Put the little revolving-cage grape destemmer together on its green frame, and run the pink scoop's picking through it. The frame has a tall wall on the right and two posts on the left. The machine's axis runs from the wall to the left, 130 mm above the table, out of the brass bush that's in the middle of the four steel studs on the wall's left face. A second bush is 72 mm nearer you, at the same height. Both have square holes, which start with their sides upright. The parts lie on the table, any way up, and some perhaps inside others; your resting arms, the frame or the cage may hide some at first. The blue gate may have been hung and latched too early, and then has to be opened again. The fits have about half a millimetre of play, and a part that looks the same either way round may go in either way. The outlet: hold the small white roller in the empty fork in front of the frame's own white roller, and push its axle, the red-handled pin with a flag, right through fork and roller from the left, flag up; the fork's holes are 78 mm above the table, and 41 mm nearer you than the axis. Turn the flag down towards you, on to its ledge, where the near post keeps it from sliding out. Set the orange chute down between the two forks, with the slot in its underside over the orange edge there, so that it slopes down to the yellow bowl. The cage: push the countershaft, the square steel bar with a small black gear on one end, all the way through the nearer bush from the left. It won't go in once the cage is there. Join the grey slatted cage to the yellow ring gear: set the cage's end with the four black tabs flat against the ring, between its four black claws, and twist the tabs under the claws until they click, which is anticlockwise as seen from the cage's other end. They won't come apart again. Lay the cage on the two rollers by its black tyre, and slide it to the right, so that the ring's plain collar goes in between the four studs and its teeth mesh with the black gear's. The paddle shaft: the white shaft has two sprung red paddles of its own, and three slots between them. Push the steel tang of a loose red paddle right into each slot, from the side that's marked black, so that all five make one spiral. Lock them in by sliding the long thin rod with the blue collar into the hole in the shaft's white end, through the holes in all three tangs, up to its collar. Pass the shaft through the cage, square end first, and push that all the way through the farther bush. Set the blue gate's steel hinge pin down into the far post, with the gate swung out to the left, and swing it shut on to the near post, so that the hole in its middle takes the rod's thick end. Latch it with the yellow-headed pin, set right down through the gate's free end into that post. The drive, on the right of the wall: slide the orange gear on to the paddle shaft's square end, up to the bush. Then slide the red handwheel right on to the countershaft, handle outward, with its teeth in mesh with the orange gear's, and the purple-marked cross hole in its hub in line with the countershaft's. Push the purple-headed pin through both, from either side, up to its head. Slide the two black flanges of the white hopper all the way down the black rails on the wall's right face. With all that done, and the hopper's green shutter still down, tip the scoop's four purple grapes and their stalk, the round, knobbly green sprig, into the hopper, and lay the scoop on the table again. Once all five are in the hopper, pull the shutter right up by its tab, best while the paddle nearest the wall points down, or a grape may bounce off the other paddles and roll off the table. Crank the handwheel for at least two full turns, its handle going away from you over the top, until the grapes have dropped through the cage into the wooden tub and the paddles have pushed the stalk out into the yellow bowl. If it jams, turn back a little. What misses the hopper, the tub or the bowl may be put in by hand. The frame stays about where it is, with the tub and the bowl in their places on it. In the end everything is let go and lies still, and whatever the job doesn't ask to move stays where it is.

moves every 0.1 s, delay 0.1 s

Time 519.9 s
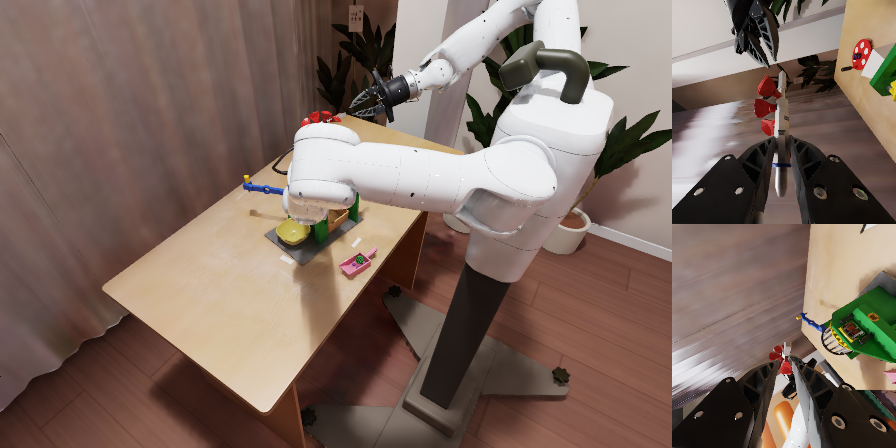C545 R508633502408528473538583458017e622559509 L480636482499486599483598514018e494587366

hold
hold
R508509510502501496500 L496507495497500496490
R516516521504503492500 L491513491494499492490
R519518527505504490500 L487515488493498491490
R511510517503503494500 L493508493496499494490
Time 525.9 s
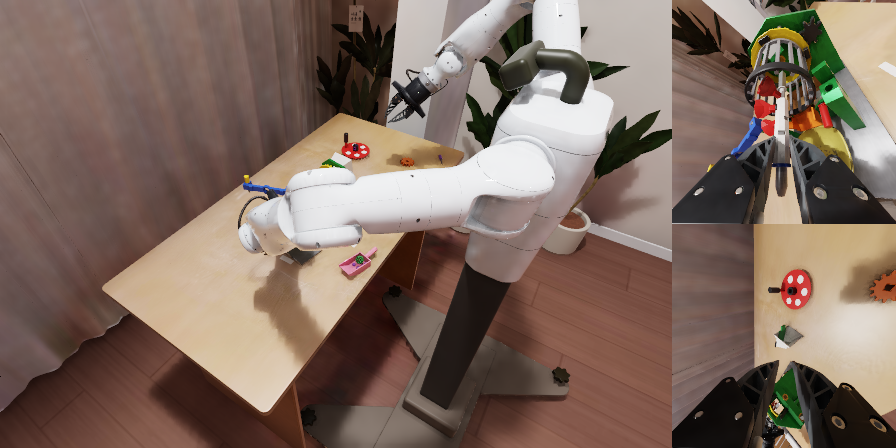C545 R539663541434575502570564468017e618554505 L466684455511550586550572452018e494597354

L507498508
L507498509
L509498509
L508498508
L507498507
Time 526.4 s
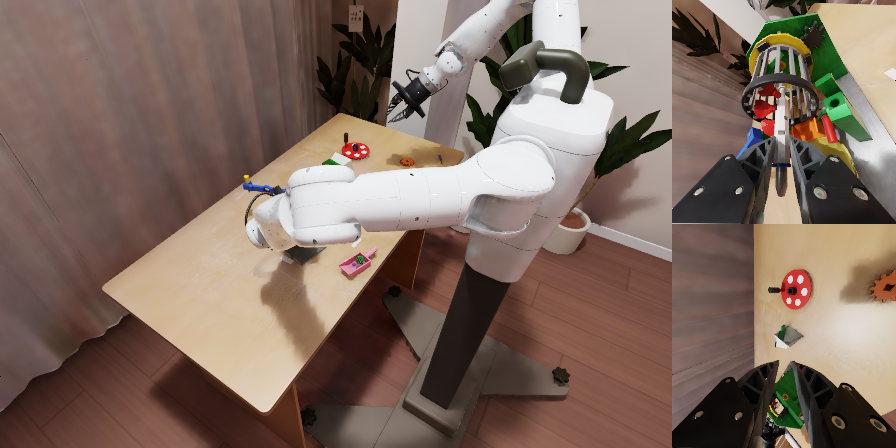C545 R539663541434575502570564468017e618554505 L470684459511550586550572452018e494597355

L507498507
L507498508
L505498506
L503498503
L501498502
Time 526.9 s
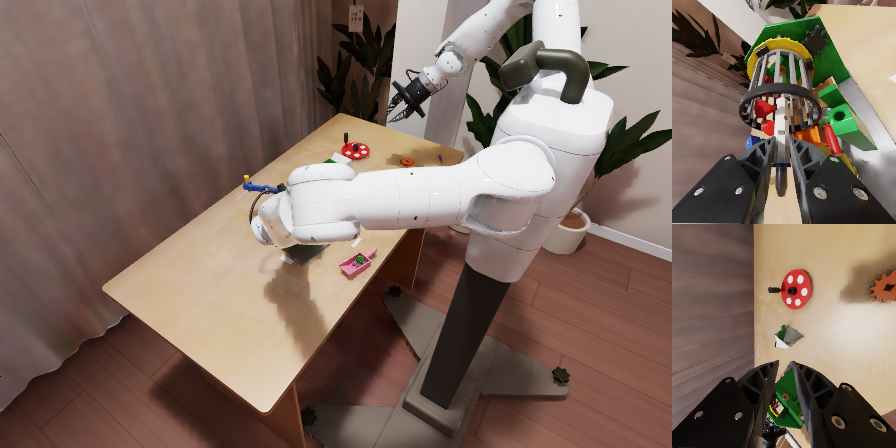C545 R539663541434575502570564468017e618554505 L472684461512550586550572452018e494596356

L501498502
L501498502
L502498502
L502499501
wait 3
L501500501
L502500501500501499490
L502500501
